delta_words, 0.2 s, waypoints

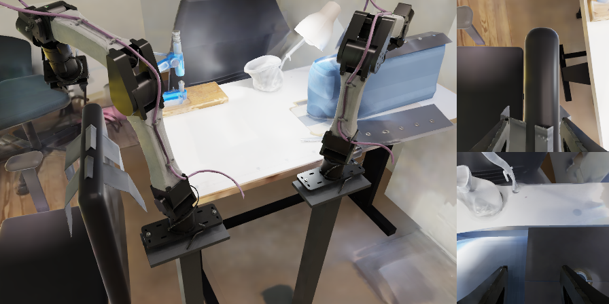R 418 561 1185, -34 57 75, 92 2 40, 38. L -410 525 884, -11 90 42, 96 -1 28, 37. Camera 802, 0 65 76, 100 0 0

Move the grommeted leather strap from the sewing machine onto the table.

R left 3 up 2 near 3 tipaway 0 close 1 L up 1 tipaway 0 open 1
